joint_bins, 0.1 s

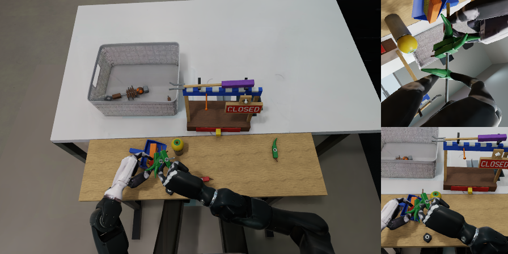R joints -35 -20 60 -21 -116 5 7, 384 76 163, 85 42 -31, -22 83 51, 15, tips 3 94 165, 2 131 184, -10 96 122, -27 101 119, -48 106 117. L joints -7 0 16 -24 38 8 -44, 413 134 95, 33 -81 -49, 93 18 33, 15, tips -4 107 162, -3 144 171, 7 109 114, 24 112 115, 42 111 114. Camera 146 -12 862, 45 2 -89, -4 -100 -4

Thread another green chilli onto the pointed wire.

129 129 129 130 127 129 127 0 128 128 128 128 128 128 128 128 128 128 128 128 128 128 128 128 128 128 128 128 128 128 0 128 128 128 128 128 128 128 128 128 128 128 128 128 128 128
